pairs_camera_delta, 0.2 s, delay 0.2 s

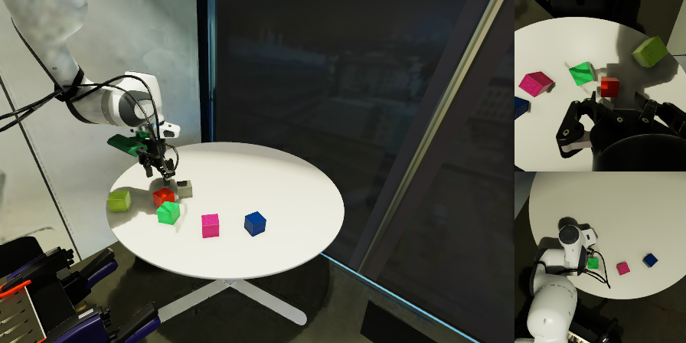R -346 35 730, -11 88 47, -85 -32 41, 89. Camera 509, 9 -88 -47

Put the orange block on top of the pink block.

position x=+4 y=+6 z=+11 rotation rx=+0.1 ry=+1.1 rz=-0.6
